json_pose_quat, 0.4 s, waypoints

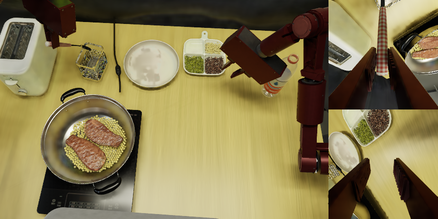R 563 -195 167, 19 33 -93, -47 -80 -38, 31. L 566 334 258, -25 18 -95, -60 -80 0, 14. Camera 87 -21 903, 41 3 -91, 7 -100 0
{"right": {"position": [0.563, -0.195, 0.167], "rotation": [0.185, -0.948, 0.256, -0.050], "gripper": 0.031}, "left": {"position": [0.566, 0.334, 0.258], "rotation": [0.048, -0.938, 0.310, 0.147], "gripper": 0.014}}

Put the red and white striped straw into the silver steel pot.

{"left": {"position": [0.537, 0.290, 0.266], "rotation": [0.041, -0.882, 0.463, 0.078], "gripper": 0.000}}
